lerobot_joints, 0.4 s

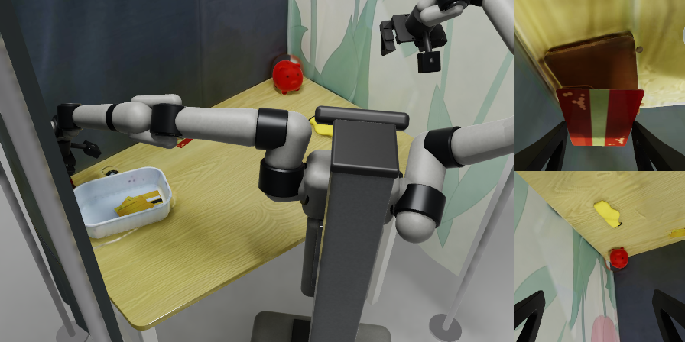R joints -24 127 58 -115 58 -73 -86, 309 -92 440, 47 17 -87, -34 94 1, 89. L joints -71 83 -96 -30 11 -22 -60, 145 771 69, -19 27 -94, -77 -63 -2, 53. Torso joints 429. Base. Camera -797 81 1031, 73 11 -67, 15 -99 0
{"right_j1.pos": -23.8, "right_j2.pos": 126.9, "right_j3.pos": 57.7, "right_j4.pos": -115.4, "right_j5.pos": 58.2, "right_j6.pos": -73.2, "right_j7.pos": -86.0, "right_grip.pos": 99, "left_j1.pos": -70.7, "left_j2.pos": 83.3, "left_j3.pos": -96.3, "left_j4.pos": -29.6, "left_j5.pos": 11.3, "left_j6.pos": -21.8, "left_j7.pos": -60.0, "left_grip.pos": 59, "t1.pos": 429.4, "forward.pos": 0.0, "left.pos": 0.0, "turn_left.pos": 0.0}

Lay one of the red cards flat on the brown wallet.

{"right_j1.pos": -23.8, "right_j2.pos": 126.9, "right_j3.pos": 57.7, "right_j4.pos": -115.4, "right_j5.pos": 58.2, "right_j6.pos": -73.2, "right_j7.pos": -86.0, "right_grip.pos": 99, "left_j1.pos": -64.7, "left_j2.pos": 82.0, "left_j3.pos": -95.0, "left_j4.pos": -28.0, "left_j5.pos": 13.0, "left_j6.pos": -22.4, "left_j7.pos": -57.2, "left_grip.pos": 44, "t1.pos": 429.4, "forward.pos": -0.1, "left.pos": 0.1, "turn_left.pos": 0.0}
